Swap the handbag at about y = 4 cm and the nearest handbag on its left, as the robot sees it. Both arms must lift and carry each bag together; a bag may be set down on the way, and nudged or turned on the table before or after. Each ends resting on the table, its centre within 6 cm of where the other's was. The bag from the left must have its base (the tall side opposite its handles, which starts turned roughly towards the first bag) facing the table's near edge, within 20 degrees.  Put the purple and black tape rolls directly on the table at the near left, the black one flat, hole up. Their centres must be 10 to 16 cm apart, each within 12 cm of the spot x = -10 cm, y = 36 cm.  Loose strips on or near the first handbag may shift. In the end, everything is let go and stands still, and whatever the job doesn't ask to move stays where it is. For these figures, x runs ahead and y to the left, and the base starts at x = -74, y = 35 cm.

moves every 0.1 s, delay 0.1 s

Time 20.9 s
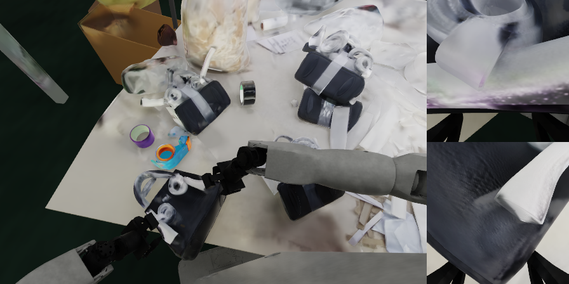C563 R508692299457589485461497592057e634622279 L456703264542582539567501426067e378589179 E485563

R488499481497497503500 L523487509504503493500e503508500
R488499481497496503500 L523488508504503494500
R488499481496496503500 L523487508504502494500
R488499481496496503500 L523486508504502494500
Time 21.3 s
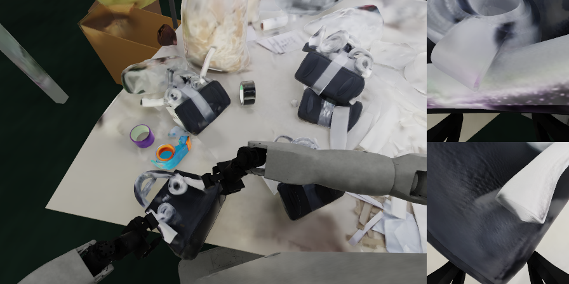C563 R508692299457589485461497592057e634623278 L456703264543581539567501425067e379590178 E485563

R488498481497496503500 L523486508504502494500
R489498481497496503500 L523486508504502494500
R489498481497497503500 L523486508504502494500
R495501485497497503500 L516492504504503494500
R502503489497496503500 L509497500503503494500
R511503493497496503500 L502499495503502494500
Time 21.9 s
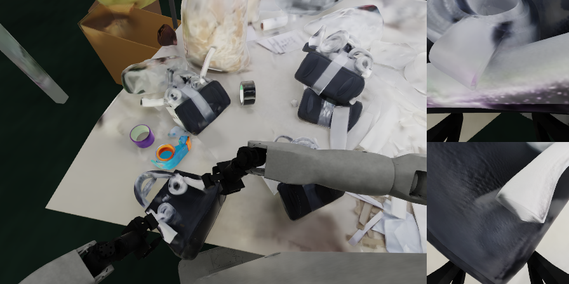C563 R508692299456588484461497592057e634622278 L456704264544580540566502425067e379590178 E485563

R519503498496498501500 L494499490502501496500
R521486500497499500500 L489482488
R519469503 L486467488
R513458504 L487452490
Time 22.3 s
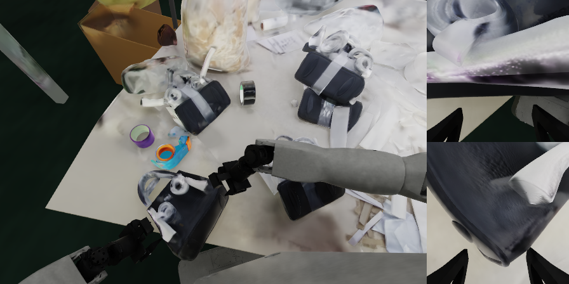C563 R514689298454587479458500591056e639619278 L455699261549577542565500424067e378585176 E485563

R508458505 L490446495
R513460507 L505439503500501500500
R521462507 L516437507500503500500
R542476513500499500511 L537455516501505500500
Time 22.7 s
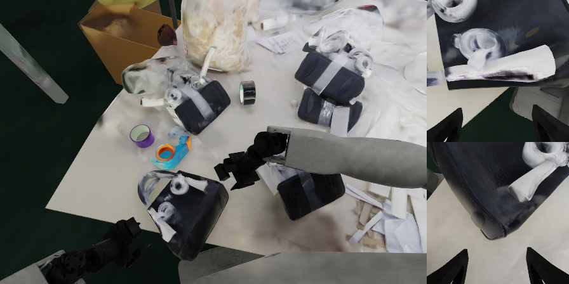C563 R518673299454586479457499590056e645612279 L454679259548578541564500423067e375572170 E485563

R536490512500499500511 L529479512501504500500
R545498514500500500507 L541490515500505499500
R531500508e519485488 L527496509499503500500
R543502510499499500500 L535496515501505499500
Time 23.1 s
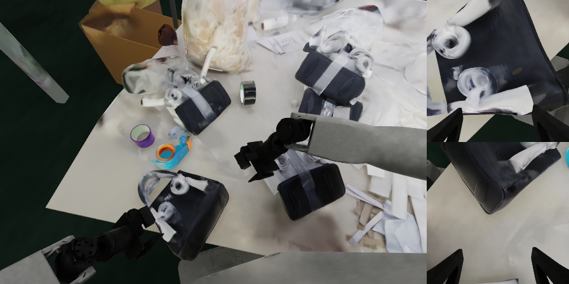C563 R531667305453586479457498590066e655601277 L465670265550578537560500420067e375574174 E485563

R531504506 L529497512501504499500
R545505510 L535499515500505500500e511538518
R531503508 L529499512500504500500e510533514
R543503512499499500500 L538502512500504500500
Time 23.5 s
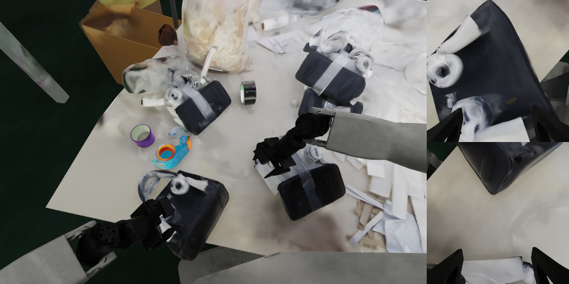C563 R544668308452585478456499590066e663594273 L475668271551578536555502417067e377585181 E485563

R530503509 L534505505498504499500
R543503512 L544502515500506499500
R556503516500499500500 L553500523500507500500
R568503518 L563500530501508501500e533553551
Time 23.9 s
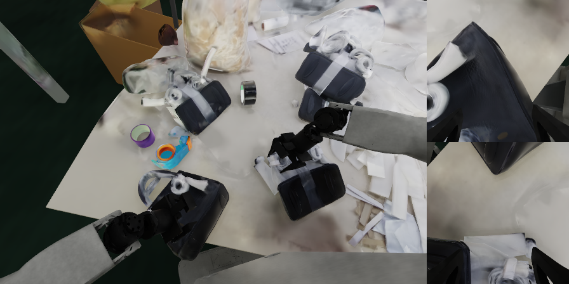C563 R558668313451584476454499589066e668585270 L488670274553579531550500414067e382598189 E485563

R577505524500500499500 L574498531501510500500e540555560
R572503521 L579500531500510500500e546552566
R570504520499499500500 L582500534500511500500e552548573
R568504519 L587499537500511501500e558544580
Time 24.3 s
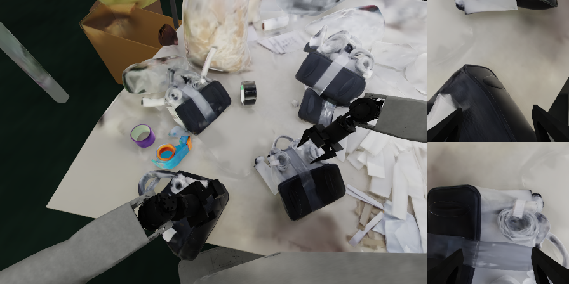C563 R585669322451583475452498588066e675573265 L506671282555579526543500410067e391612204 E485563

R569504521499500500500 L593499539500512501500e564539586
R569504520499500500500 L598500541500513501500e570533591
R568505520499499500500 L601500542500514501500e576526593
R565505519 L604501543501514502500e581520595
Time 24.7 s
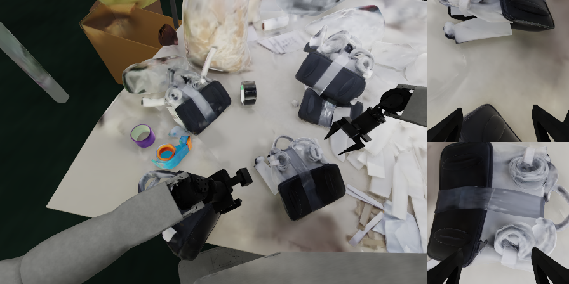C563 R611670330450583473451499587066e677568263 L524672291557580521535499406067e403621221 E485563

R549504515500500501500 L595500539501513502500e575512587
R535503511 L586499535501512502500e568506578
R515502505 L567497526501509501500e553502560
R504502501 L547496519501506501500e538499542
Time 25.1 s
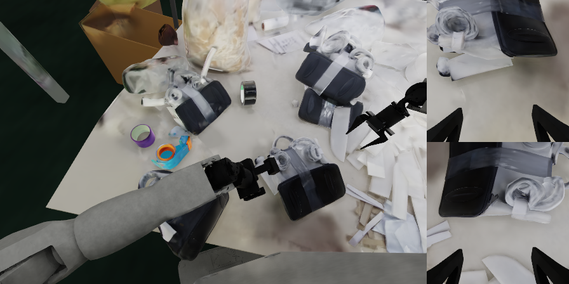C563 R630671336451583473451499587066e677568263 L543673300557581515526500403067e417625238 E485563

R497502499 L527496511501503500500e522499524
R496501499 L510497503
R497501500 L498501500
R497501500 L497503499
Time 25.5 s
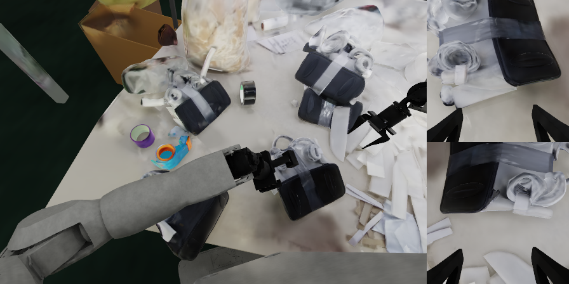C563 R631672336451583473451500587066e677568263 L553671304558580514522501402067e425625248 E485563

R498501499 L499502499
hold
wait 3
R498513499 L500513500500501501500
R497526497 L500526501
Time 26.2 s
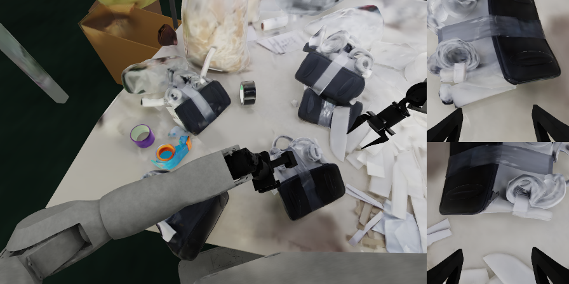C563 R630672336450582473451499587066e676569263 L553673303558581514522501402067e425625248 E485563

R493546494499501500500 L501545502499501502500
R491561489 L503555502499502503500e514507502
R486562488499501500500 L509555502500502502500e521510503
R482556488 L514549503
